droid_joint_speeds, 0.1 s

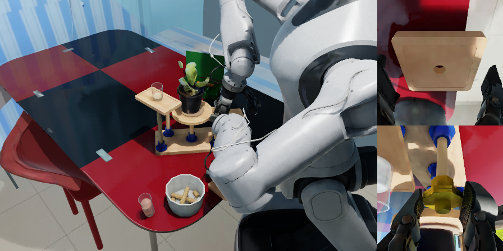R joints 37 -65 -51 -138 -69 -43 39, 265 -134 145, 28 -2 -96, 10 100 1, 45. L joints 19 -64 19 -109 53 -38 -64, 233 71 11, 1 0 -100, -73 68 -1, 105. Camera 308 780 851, 5 -77 -63, -100 -7 0

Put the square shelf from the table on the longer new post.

[0.15, -0.22, -0.18, 0.01, 0.00, 0.24, -0.12, 1.00, -0.01, 0.01, 0.00, -0.01, -0.01, -0.01, 0.00, 0.15]
